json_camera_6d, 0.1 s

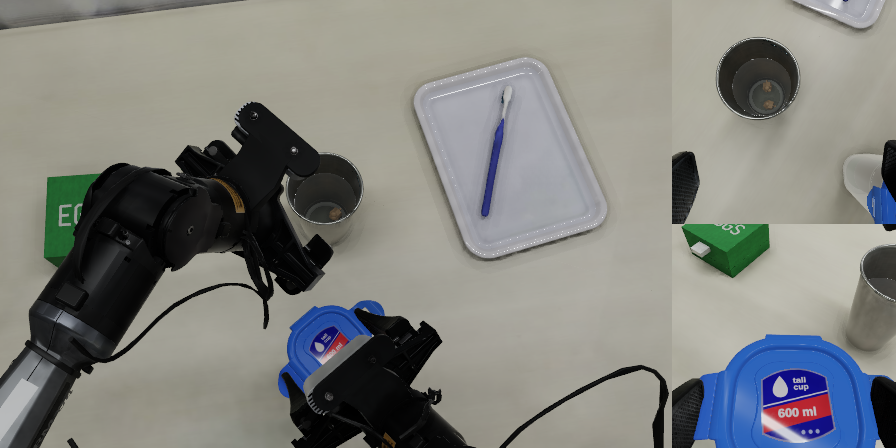R -6 127 730, -51 -37 78, 75 -63 20, 87. L -53 -8 705, 31 -1 95, 70 68 -22, 99. Camera 914, 0 -31 -95
{"right": {"position": [-0.006, 0.127, 0.730], "rotation": [-0.417, -0.684, -0.599, 0.749, -0.632, 0.199], "gripper": 0.087}, "left": {"position": [-0.053, -0.008, 0.705], "rotation": [0.640, -0.736, -0.221, 0.701, 0.677, -0.224], "gripper": 0.099}}

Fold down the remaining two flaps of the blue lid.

{"right": {"position": [0.005, 0.137, 0.736], "rotation": [-0.450, -0.718, -0.531, 0.759, -0.621, 0.196], "gripper": 0.099}, "left": {"position": [-0.052, -0.008, 0.705], "rotation": [0.641, -0.735, -0.221, 0.700, 0.678, -0.225], "gripper": 0.099}}
